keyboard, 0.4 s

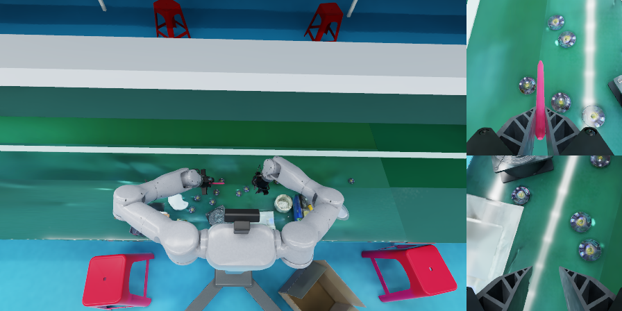R 158 1302 475, -31 93 -18, -28 9 96, 24. L -104 1293 514, 42 87 26, 11 24 -97, 8. Camera 1436, 2 88 48, 100 -2 0

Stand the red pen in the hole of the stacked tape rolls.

L> a161 r35 w30 i5 q1 j17 x8
